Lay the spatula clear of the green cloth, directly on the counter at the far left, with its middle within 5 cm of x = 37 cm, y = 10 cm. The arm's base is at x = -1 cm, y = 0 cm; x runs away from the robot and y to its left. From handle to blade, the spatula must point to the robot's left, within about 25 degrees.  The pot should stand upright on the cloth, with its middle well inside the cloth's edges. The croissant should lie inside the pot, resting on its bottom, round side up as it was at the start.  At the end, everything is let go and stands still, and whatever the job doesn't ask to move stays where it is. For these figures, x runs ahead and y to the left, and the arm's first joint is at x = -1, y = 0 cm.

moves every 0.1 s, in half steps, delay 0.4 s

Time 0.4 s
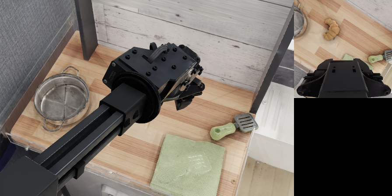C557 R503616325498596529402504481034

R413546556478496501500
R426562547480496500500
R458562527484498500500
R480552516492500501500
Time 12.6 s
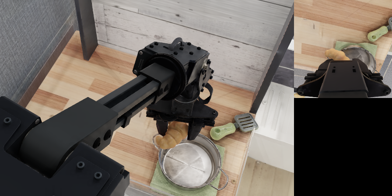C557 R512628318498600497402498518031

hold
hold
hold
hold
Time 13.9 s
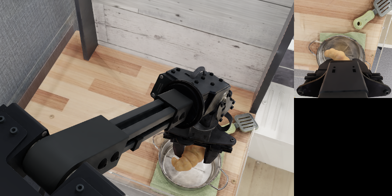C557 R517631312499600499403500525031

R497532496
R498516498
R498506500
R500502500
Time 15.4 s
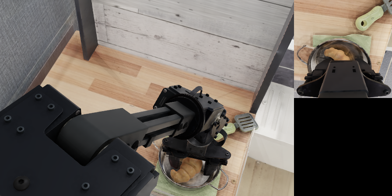C557 R517641312500600499403500524040

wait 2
R507476509
R514450516
R523422525502532498506
R529406530502562498506
R541438541503578494500
R552482549503586494500
R554520551500580498500
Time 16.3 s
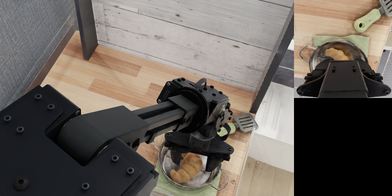C557 R518637313497600497404498529041

R553550547496574503500
R535550530496546501500
R520542517498522500500
R509522507500508500500
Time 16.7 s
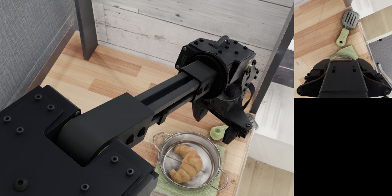C557 R526627323501600502435499576045

R506506503
R504498500
R504496502
R504498502
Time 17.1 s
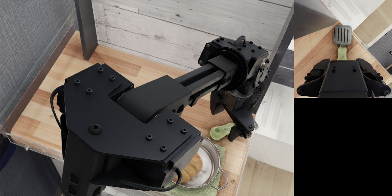C557 R532636328499600499459500591045

R504496502
hold
hold
R496518501
R492538499
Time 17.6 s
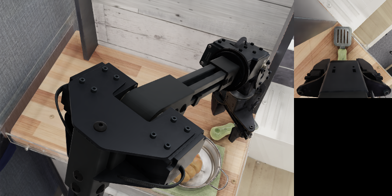C557 R532636328499600499460500592045

R488544501
R486544500
R490526501498500502460
R492512499498500502460
R494504499498500502468
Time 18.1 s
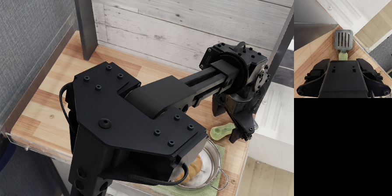C557 R533639328501600501460499592045

R494504499498500500480
R494504499498500500480
R494504499498498502480
R494502501
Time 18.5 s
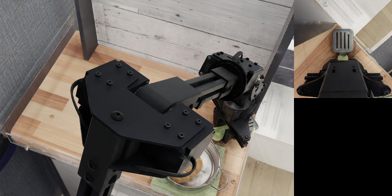C557 R533643328500600500461500592020

R494502499
R496502501
R496502501
hold
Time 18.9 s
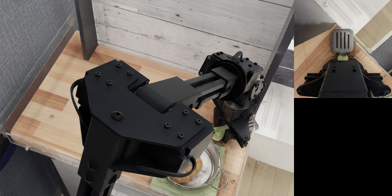C557 R533643328500600500462500592020

hold
R501472506
R507440511
R484420528502462498490
R463416540506426497490
R440438547506406497490
R432466544506400497490
R434484542504400499490
R438484543504402499490
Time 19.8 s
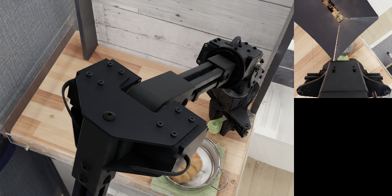C557 R529637330497600496445502584020

R440486543504402500490
R440488543504400500490
R440488545504402500490
R438490545504402500490
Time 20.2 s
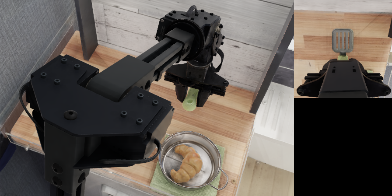C557 R517632338500600496403501525020

R434504546502402502490
R428520548500402502490
R445544538500424502490
R462564528502444502490
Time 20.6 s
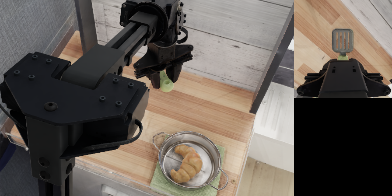C557 R505630346502600499412501453020

R487558510502472502490
R500544496
R504518497
R504502500
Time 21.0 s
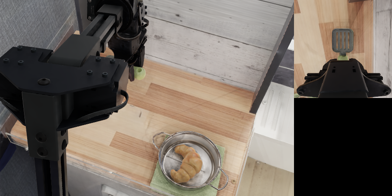C557 R493636354502600498457499410020

R504500500
R504500500
R504500500
R504500500
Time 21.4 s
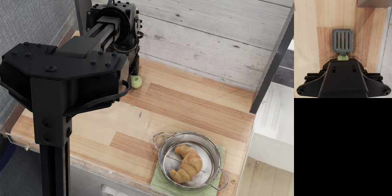C557 R492643354501600499465499406020

R506498501
R504498499
hold
R502500500502502500514
R500500500502502500514
R500500500500500500512
R500496502
hold
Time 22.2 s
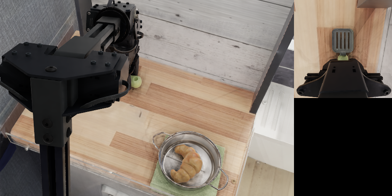C557 R491643355501600499465499406021

hold
hold
R502480502
R501462506
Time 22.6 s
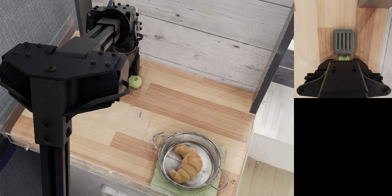C557 R491644354501600499465499406033

R503432508
R503410506
R501402508506500499500
R501412504
R502436500
R504452500
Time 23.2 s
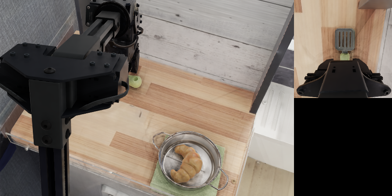C557 R491638354500600495465495406033

R502472500
R502484500
R502490500
R502492500
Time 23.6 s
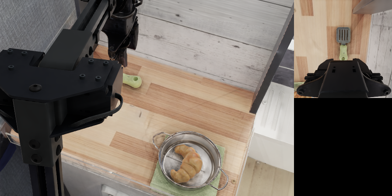C557 R491624355500600497465497406033

R502490498
R502490498
R502492500
hold
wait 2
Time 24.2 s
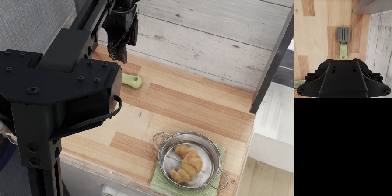C557 R491622355500600498465498406033

hold
hold
hold
hold
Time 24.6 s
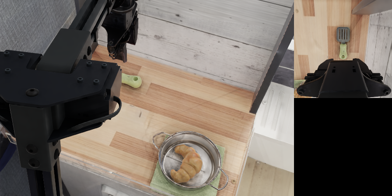C557 R491622355500600498465498406033

hold
hold
hold
hold
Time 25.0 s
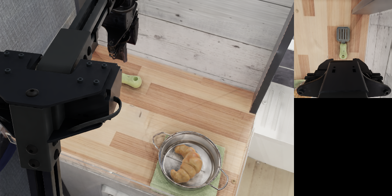C557 R491622355500600498465498406033

hold
hold
hold
hold
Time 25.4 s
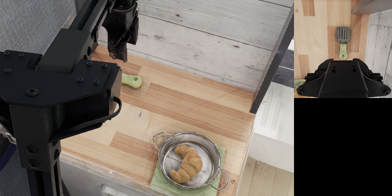C557 R491622355500600498465498406033

done
